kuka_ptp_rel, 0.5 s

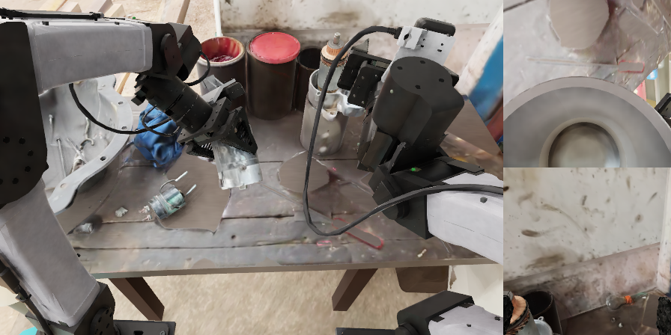R joints 23 60 27 37 39 5, 347 -200 287, 96 -29 5, -28 -95 -12, 94. L joints -15 100 73 -56 40 1, 295 38 130, -9 -65 -75, -29 -71 64, 73. Camera -90 -7 567, 62 3 -78, 4 -100 -1

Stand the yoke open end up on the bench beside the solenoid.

R: PTP_REL {A1 -0.07, A2 0.99, A3 -1.64, A4 -1.21, A5 -0.96, A6 -0.66}
L: PTP_REL {A1 -3.02, A2 -8.42, A3 -14.27, A4 12.31, A5 -7.45, A6 13.05}
L: GRIP(32.3)
